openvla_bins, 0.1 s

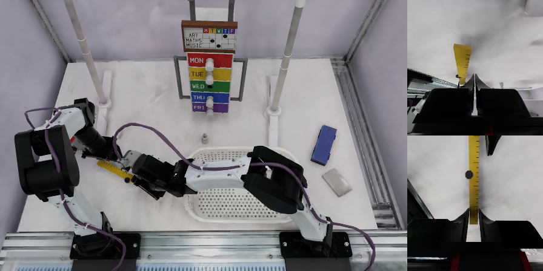R -167 164 960, -57 13 81, 46 -77 44, 22. L -277 86 1003, 21 55 81, 26 -83 50, 0. Camera 944, -2 -51 -86

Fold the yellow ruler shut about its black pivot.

128 129 129 127 129 127 0 126 130 128 130 128 128 0
